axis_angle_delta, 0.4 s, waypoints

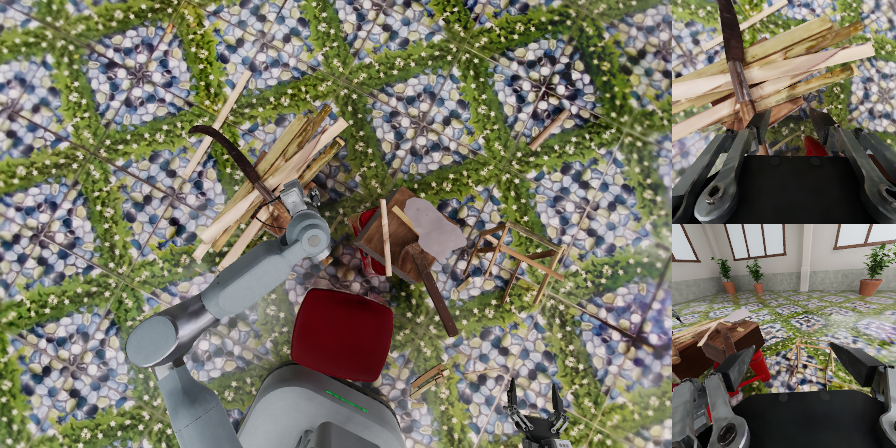R 419 -316 542, 92 29 -28, 30 -95 0, 101. L 601 434 395, 33 33 -88, 80 -60 8, 54. Camera 509 282 1317, 6 2 -100, 44 -90 1

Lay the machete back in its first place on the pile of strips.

left position: -3.5 14.5 -4.3; rotation: 0.52 -0.01 0.86 18.8; gripper: 5.5
